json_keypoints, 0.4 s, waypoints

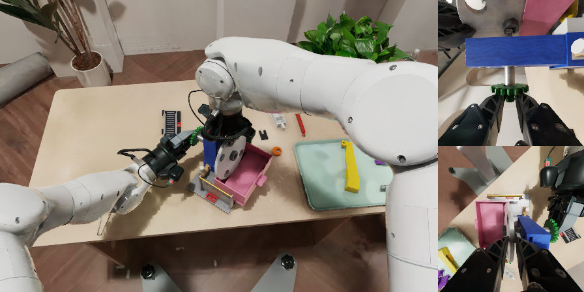R 492 -24 199, 1 -3 -100, 59 81 -2, 10. L 562 74 129, 67 -74 0, 1 1 -100, 16. Camera 83 16 816, 53 -2 -85, -5 -100 0
{"right": {"points": [490.5, -19.5, 318.7, 483.0, -35.5, 199.1, 500.5, -11.5, 198.5]}, "left": {"points": [481.3, 163.3, 128.6, 562.2, 74.6, 111.0, 561.7, 74.3, 146.9]}}

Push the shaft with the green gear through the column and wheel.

{"right": {"points": [491.6, -17.1, 319.8, 487.8, -27.6, 199.9, 499.6, -11.4, 199.8]}, "left": {"points": [473.6, 149.9, 128.0, 553.2, 60.1, 118.2, 553.1, 60.1, 138.2]}}
